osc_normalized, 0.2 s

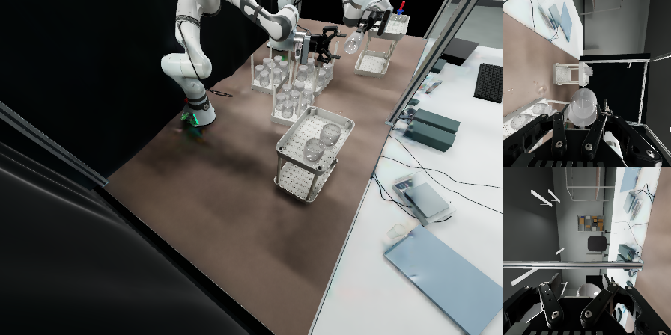R 633 -131 400, 99 12 0, 0 0 -100, 88. L 655 0 392, 1 -98 -18, 0 -18 98, 59. Camera 854 -1148 861, -37 44 -82, 83 56 -7

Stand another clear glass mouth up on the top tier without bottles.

[-0.002, -0.002, -0.002, 0.000, 0.000, 0.000, -1.00, 0.136, -0.188, 0.001, -0.183, 0.008, 0.005, 0.56]
